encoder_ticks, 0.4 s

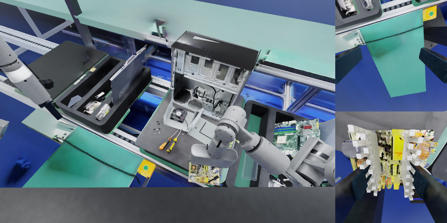R joints -62 84 40 -97 27 111 63, 279 -167 59, -1 -1 -100, -14 -99 1, 49. L joints -143 -66 124 -107 -63 132 -15, 412 422 327, -4 -1 -100, -66 -75 4, 94. Torso joints 368. Base. Camera 64 2 788, 59 0 -81, 0 -100 0
1344,3006,2499,940,2351,3308,2769,49,425,1297,3464,827,1329,3548,1874,94,368,0,0,2048

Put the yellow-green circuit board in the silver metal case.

1314,3050,2575,961,2279,3332,2965,34,425,1297,3464,827,1329,3548,1874,94,368,0,0,2048
